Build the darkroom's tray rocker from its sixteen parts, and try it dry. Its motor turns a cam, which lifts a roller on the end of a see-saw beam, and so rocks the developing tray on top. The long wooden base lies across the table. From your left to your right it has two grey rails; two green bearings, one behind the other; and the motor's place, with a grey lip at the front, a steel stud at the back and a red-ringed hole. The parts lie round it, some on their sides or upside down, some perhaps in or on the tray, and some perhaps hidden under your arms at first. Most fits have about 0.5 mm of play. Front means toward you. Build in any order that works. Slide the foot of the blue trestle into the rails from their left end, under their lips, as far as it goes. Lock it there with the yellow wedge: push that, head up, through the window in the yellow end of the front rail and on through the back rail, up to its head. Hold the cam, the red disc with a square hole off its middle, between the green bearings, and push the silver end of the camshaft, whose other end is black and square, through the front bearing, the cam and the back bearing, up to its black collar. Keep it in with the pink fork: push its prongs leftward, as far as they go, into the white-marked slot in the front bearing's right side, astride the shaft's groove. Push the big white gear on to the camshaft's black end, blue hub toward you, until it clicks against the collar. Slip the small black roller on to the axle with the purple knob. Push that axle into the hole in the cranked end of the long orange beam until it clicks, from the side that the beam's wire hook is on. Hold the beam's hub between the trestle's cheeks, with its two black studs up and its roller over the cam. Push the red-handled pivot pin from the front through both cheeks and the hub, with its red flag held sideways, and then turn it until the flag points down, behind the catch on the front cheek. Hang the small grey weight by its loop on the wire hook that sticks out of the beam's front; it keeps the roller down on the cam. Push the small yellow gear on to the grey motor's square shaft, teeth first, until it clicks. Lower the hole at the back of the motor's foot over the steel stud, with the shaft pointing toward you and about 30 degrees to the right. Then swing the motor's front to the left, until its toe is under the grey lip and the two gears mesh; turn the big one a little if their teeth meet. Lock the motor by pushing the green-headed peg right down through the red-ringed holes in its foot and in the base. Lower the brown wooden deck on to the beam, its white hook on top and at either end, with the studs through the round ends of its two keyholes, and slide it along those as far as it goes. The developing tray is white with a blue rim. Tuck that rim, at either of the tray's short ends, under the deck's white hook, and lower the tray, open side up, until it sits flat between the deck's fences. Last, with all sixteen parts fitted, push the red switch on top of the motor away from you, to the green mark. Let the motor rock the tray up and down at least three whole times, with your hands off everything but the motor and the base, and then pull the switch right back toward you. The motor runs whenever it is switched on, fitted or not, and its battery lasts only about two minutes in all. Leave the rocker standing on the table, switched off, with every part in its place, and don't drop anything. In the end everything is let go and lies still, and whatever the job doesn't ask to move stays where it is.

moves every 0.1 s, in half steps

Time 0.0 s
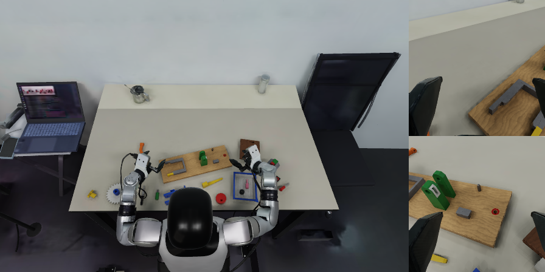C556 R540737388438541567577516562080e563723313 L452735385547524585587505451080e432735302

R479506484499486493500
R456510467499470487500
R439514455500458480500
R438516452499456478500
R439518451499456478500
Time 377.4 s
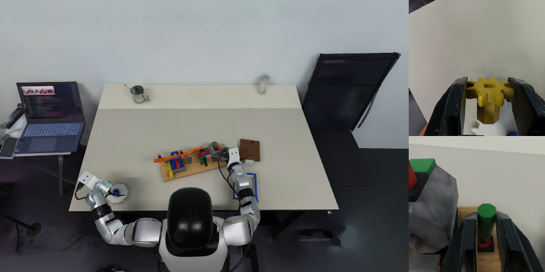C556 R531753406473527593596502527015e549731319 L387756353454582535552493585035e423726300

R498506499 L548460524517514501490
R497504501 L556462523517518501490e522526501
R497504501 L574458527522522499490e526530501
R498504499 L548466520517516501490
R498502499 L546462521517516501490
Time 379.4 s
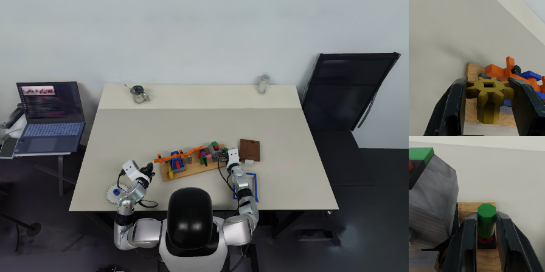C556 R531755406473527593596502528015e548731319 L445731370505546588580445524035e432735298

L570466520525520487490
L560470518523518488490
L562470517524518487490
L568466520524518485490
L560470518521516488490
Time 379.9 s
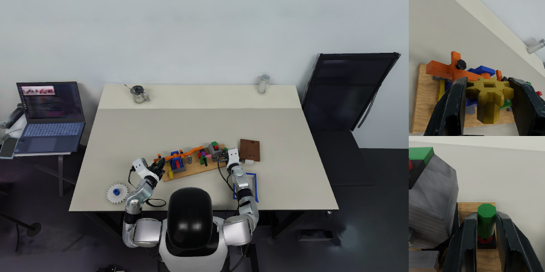C556 R531755406473527593596502528014e548731319 L459725374522530593575434503035e438739301

L562470517523516488490
L568468520526518486490
L558474517522516486490
L558474517522516486490
L567468517525518483490
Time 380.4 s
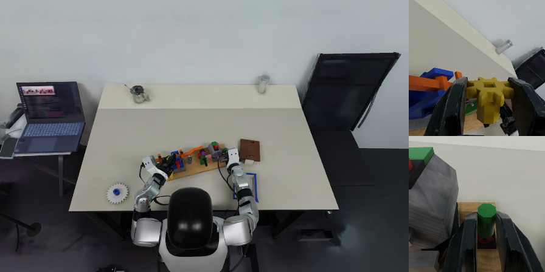C556 R531755406473527593596502528014e548731319 L472719378536511593567428483035e445741303

L559472516522516486490
L557474515520514485490
L555474514520514485490
L557472515521514483490
L538480508515510491490
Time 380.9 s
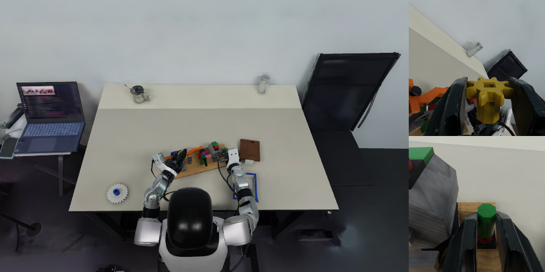C556 R531755406473527593596502528014e548731319 L483715381545494589556424467035e451742305

L534480507513510491490
L533480504513508491490
L532480506513508491490
L529482504512508492490
L527482503510506493490
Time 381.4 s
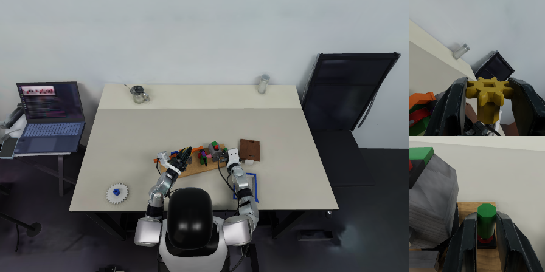C556 R531755406473527592596502528014e548731319 L488713382549486586551424459035e454742306

L525482503510506493490
L523482502510506493490
L523484502510506493490
L522484501509506495490
L516486498506504496490
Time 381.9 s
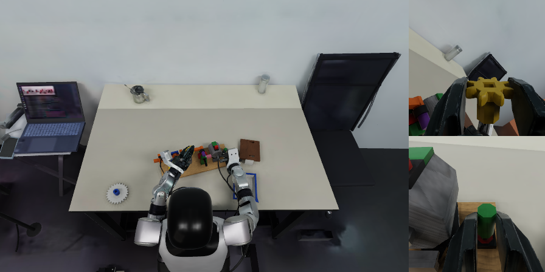C556 R531755406473527592596502528014e548731319 L491712383550481584547424455035e456742307

L512488497
L510488498
L510488498
L510490498
L508492497
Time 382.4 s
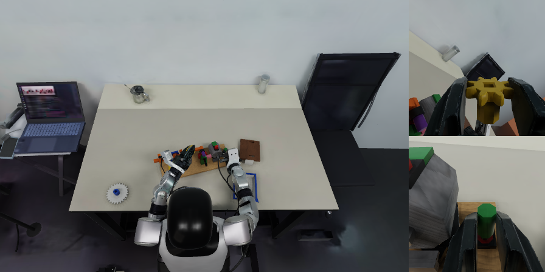C556 R531755406473527592596502528014e548731319 L492711383551480584546424454035e456742308

L503494497
L503496499
L500496500
hold
hold
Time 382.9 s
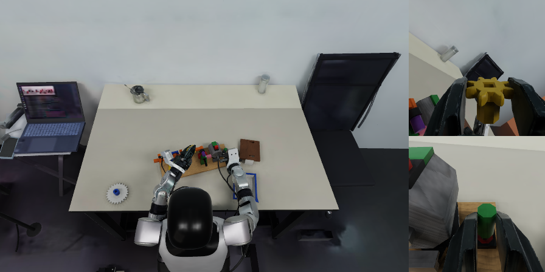C556 R531755406473527592596502528014e548731319 L492710383551479583545424453035e456742308

hold
R501504498
R501508498
R503510499
R503512499
R503518497496502498490
R503524493493502497490
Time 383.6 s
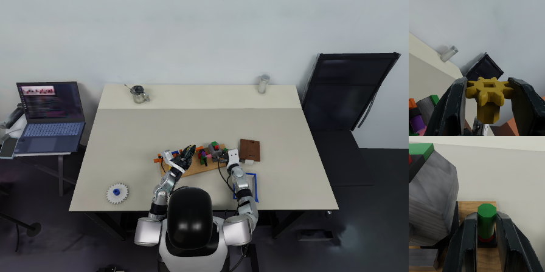C556 R531756406472525593596502528014e547731319 L492710383551479583545424453035e456742308

R504530491490502498490
R505534489488502497490
R505532489490502498490
R507526490490502498490
R507526490492502499490
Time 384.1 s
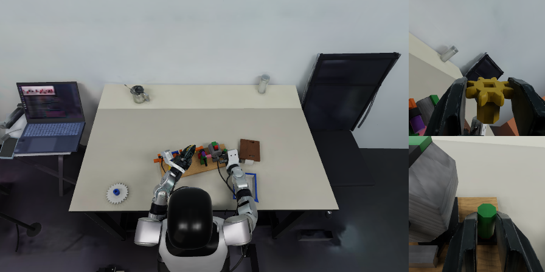C556 R530758406473527592596502528014e547731319 L492710383551479583545424453035e456742308

R505514494495502498490
R503502499498500499490
R503502497
R503504497
R503504497
R503504497
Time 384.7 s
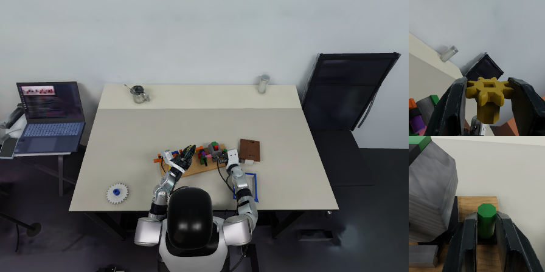C556 R530758406473528592596502528014e547731320 L492710383551479583545424453035e456742308

R505504498
R505504498
R503504497
R503504497
R503504497
R503504497
R503504499
R503504499
R503504499
R503504499
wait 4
R503502499500502500514
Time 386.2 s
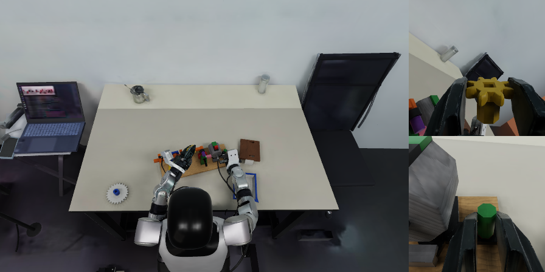C556 R531758406473528592596502528015e547731319 L492710383551479583545424453035e456742308

R501502498500502500511
R500500500500502500508
R490482507506498501500
R490482508506498501500
R490484507505498502500
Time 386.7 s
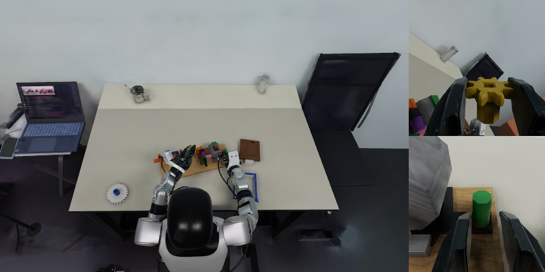C556 R532760405475530592597501526024e548732318 L492710383551479583545424453035e456742308

R498482486
R505482465
R508478453
R509474451
R485448456512488508500
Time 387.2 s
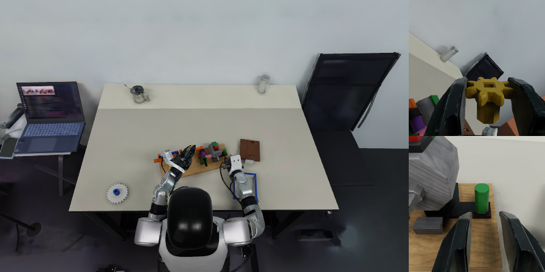C556 R533756397473529592596501528024e553733310 L492710383551479583545424453035e456742308

R462420457525480513500
R450408460532474517509
R446404458536472518509
R451412458536472518506
R452418456536474518500
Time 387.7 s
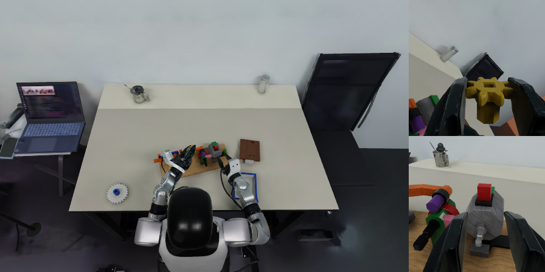C556 R523738388454504589589503546033e556733303 L492710383551479583545424453035e456742308

R454428455534474517500
R453434454534474517500
R453444454535472516500
R452452452533472515500
R453464453531474514500
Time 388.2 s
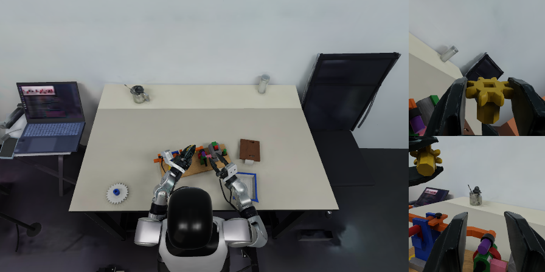C556 R512724379438475575577500564033e554735301 L492710383551479583545424453035e456742308

R460474458527476512500
R469484466520482509500
R471488481515486507500
R472490489511490505500
R474494495507492503500
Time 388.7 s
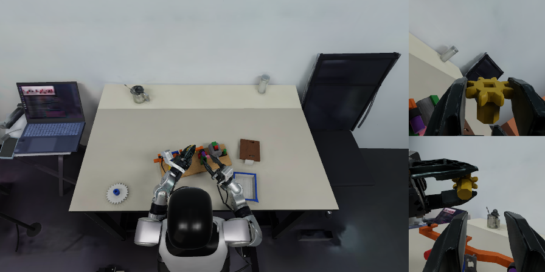C556 R505719374433460562569495572033e550737302 L492710383551479583545424453035e456742308

R478498495504494502500
R482498496504496502500
R482498496504496502500
R483498499504494502500
R481498498504494502500
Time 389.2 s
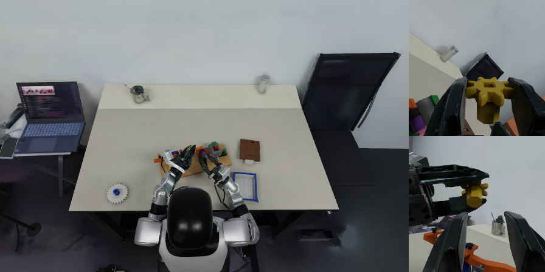C556 R502717374431457559567493574033e548738304 L492710383551479583545424453035e456742308

R486500498
R493504497
R497506497
R497506497
R496506498
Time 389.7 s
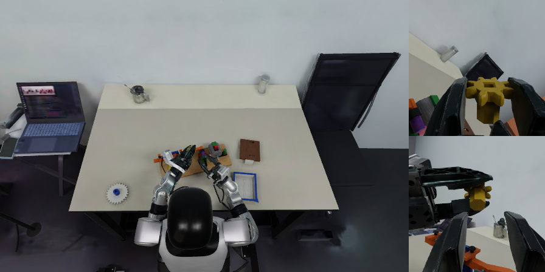C556 R500717374431456557566493574033e547738305 L492710383551479583545424453035e456742308

R496506498
R498504499
hold
hold
R486500507498500499500
R474496514495498498500
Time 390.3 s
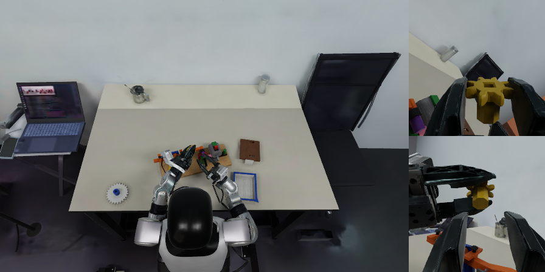C556 R499717374430457557566493575033e546738305 L492710383551479583545424453035e456742308

R467492520495498498500
R469490519
R476490515498500499500
R483494514
R485494513
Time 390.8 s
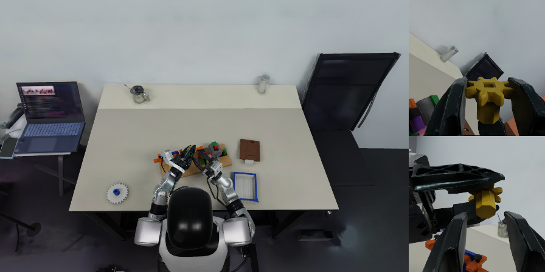C556 R493715377429459557565494576033e544738309 L492710383551479583545424453035e456742308

R486492511
R489494510
R489494510
R488492512
R490492508
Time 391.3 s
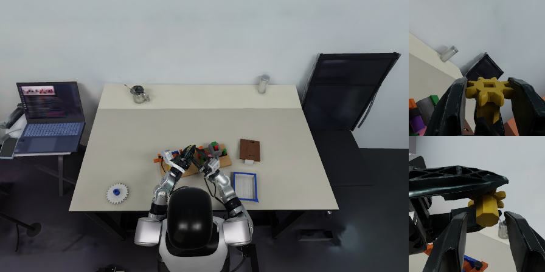C556 R491714379429459558565494576033e542737312 L492710383551479583545424453035e456742308

R495494506
R498496504
R498496504500500500467
R499496502500500500467
R499496502500500500480
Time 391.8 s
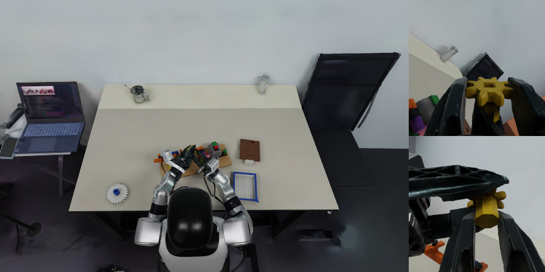C556 R490714380429459558565494576018e542737312 L492710383551479583545424453035e456742308

R499496502500500500483
R499496502500500500483
R500496500500500500483
hold
hold
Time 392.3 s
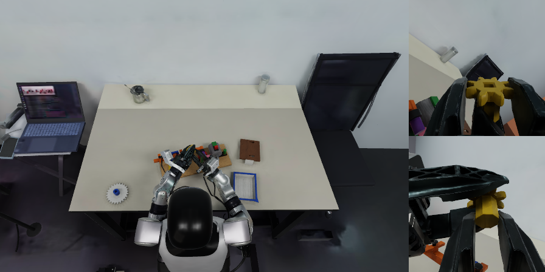C556 R490714380429460558565494576017e542737312 L492710383550478584545424453035e456742308

hold
hold
L503502499499500502518
L501502498499500502518
L500502500500500500515
L497496501
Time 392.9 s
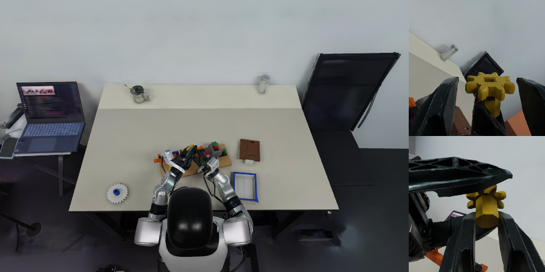C556 R490714380429460558565494576017e542737312 L493710383552479583545424453051e456742308

L497498501
hold
hold
L487506481
L474510460
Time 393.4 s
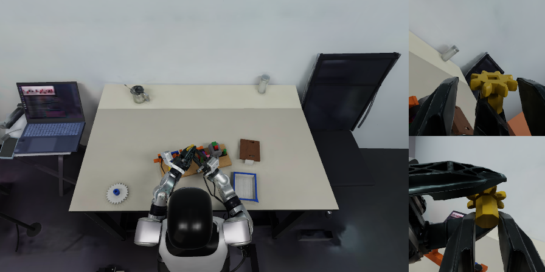C556 R490714380429460558565494576017e542737312 L491712381550480584546424454051e455743306

L467508441
L469500438
R513516501493508497490 L455510449500502509500
R526532501485514493490 L443518461500502520500
R535542500481518489490 L433526468497500525500
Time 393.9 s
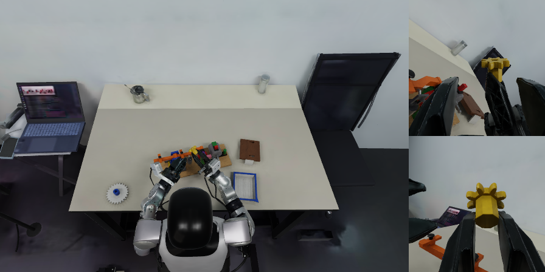C556 R493717380431464563569497573017e544737310 L481717371552485584552428455051e447743293

R535540500481518489490 L433528470496500524500
R537540501481520489490 L430530471496498524500
R537540501481520489490 L427528472497498525500
R537542501482520487490 L427530472497498525500
R539542502480520486490 L425530473497498525500
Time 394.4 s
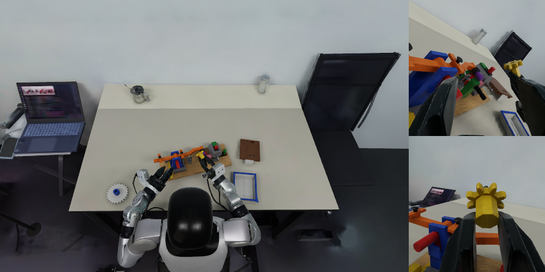C556 R501726380439480577578502563017e549737303 L466724364553499585566437458051e436737283

R539542502480520486490 L424532474495496526500
R541542501479520488490 L419534475494496528500
R539542500481520489490 L419534475496496529500
R541542501481520489490 L417536476496494529500
R541542501481520489490 L417534476496494529500
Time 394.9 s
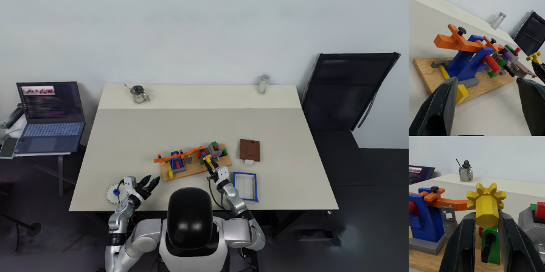C556 R509735379449497586586503551017e552737298 L452733357552513585576448461051e430730274

R544544500479520488490 L415532475497494531500
R542544499479520488490 L415532475497494531500
R542546499479520488490 L413534474497494531500
R544546500479520488490 L413534474495494531500
R545546498479520488490 L412534471494494532500
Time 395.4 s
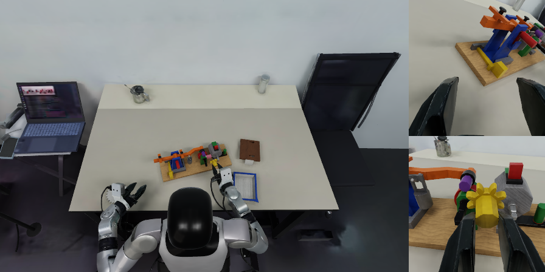C556 R517745379462514591592502538017e554736296 L436741352547526585586463464051e428725270

R541544507479520488490 L412534471496494533500
R536542518481520489490 L410532470496494533500
R532542526481518489490 L410532470496494533500
R526532516485514493490 L408532470494494532500
R517520506491508496490 L413530469495494531500
